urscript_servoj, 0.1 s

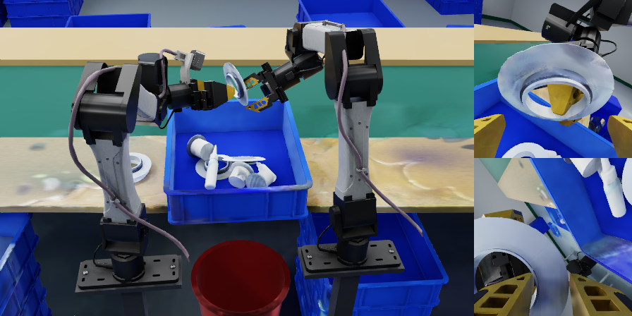R joints 6 110 93 -74 -63 32, 339 -43 216, -11 89 -45, -50 -44 -75, 30. L joints -12 88 43 36 61 -17, 343 12 239, 30 -95 -8, -86 -30 41, 89. Camera -766 83 857, 80 -8 -59, -9 -100 0
servoj([0.1123, 1.9183, 1.6208, -1.2992, -1.0976, 0.5600]) # right
rq_move(173) # right
servoj([-0.2027, 1.5383, 0.7547, 0.6332, 1.0654, -0.3013]) # left
rq_move(13) # left

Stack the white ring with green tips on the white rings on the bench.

rq_move(180) # right
servoj([-0.2323, 1.5626, 0.7884, 0.6458, 1.0350, -0.3244]) # left
rq_move(11) # left
